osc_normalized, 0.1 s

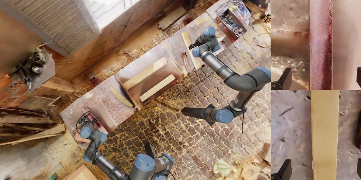R 618 -714 78, 0 0 -100, 38 92 0, 88. L 746 515 97, 21 0 -98, 0 -100 0, 87. Camera 588 119 1370, 8 -8 -99, -67 -74 0

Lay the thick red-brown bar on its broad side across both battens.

[0.000, 0.000, 0.000, 0.000, 0.000, 0.000, -1.00, 0.000, 0.005, -0.032, 0.000, 0.000, 0.000, -0.41]
